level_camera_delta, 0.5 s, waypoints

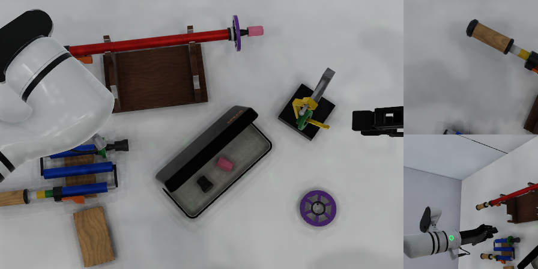R 169 621 177, -87 49 12, 50 86 8, 24. L -163 837 240, -11 98 19, 81 -2 59, 23. Camera 924, 0 97 26, 100 0 0

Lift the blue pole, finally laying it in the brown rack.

R500500501500500500499 L475503468493433485499
